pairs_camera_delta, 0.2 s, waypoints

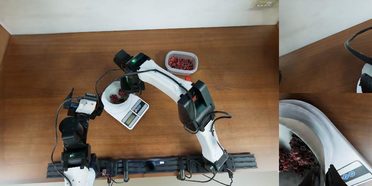R -47 -7 851, -19 40 90, 97 -4 23, 5. L -211 3 717, -2 -85 53, 92 19 34, 95. Camera 864, 0 -39 -92

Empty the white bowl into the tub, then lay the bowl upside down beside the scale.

R: position x=+5 y=-18 z=-36 rotation rx=-0.7 ry=-0.1 rz=+0.2 grip=-5 | L: position x=+1 y=+0 z=+0 rotation rx=+0.1 ry=+0.0 rz=-0.6
